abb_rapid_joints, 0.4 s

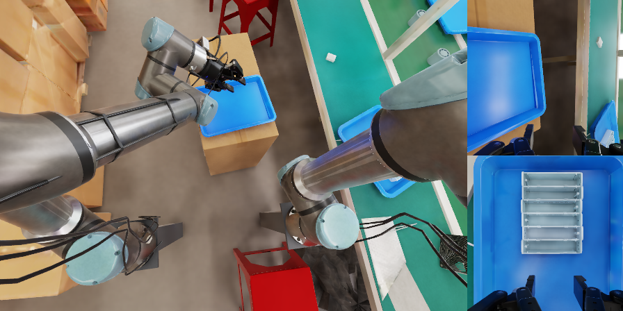R joints 21 -87 123 -125 -90 -92, 283 -666 104, 0 0 -100, -40 91 0, 50. L joints 52 -70 113 -165 -123 132, 492 -99 163, 0 -70 -71, 0 -71 70, 50. Camera 68 -3 764, 27 -9 -96, -11 -99 6
T_ROB_R: MoveAbsJ [21.2,-87.5,122.6,-125.1,-90.2,-92.3], vmax, fine, tool0;
T_ROB_R: g_MoveTo 49.9;
T_ROB_L: MoveAbsJ [51.7,-69.6,112.8,-164.8,-123.4,132.2], vmax, fine, tool0;
T_ROB_L: g_MoveTo 49.8;

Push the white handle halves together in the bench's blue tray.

T_ROB_R: MoveAbsJ [21.8,-91.6,118.0,-116.2,-90.2,-91.8], vmax, fine, tool0;
T_ROB_L: g_MoveTo 49.6;
